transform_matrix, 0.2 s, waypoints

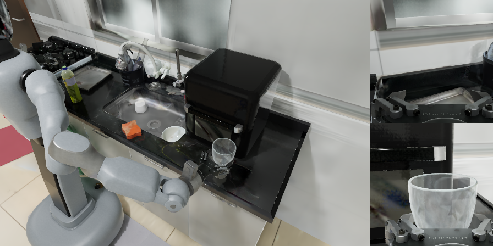R 265 -866 247, 97 -17 -19, -18 -98 -1, 86. L 418 342 294, 93 -26 -27, -27 -96 -2, 102. Camera -348 -1084 989, 62 41 -67, 54 -84 -1
right matrix: 0.183 -0.176 0.967 0.265 -0.041 -0.984 -0.171 -0.866 0.982 -0.008 -0.187 0.247; gripper: 0.086
left matrix: 0.255 -0.275 0.927 0.418 -0.096 -0.961 -0.258 0.342 0.962 -0.024 -0.272 0.294; gripper: 0.102

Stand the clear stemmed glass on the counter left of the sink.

right matrix: 0.174 -0.176 0.969 0.263 -0.033 -0.984 -0.173 -0.865 0.984 -0.002 -0.177 0.290; gripper: 0.077
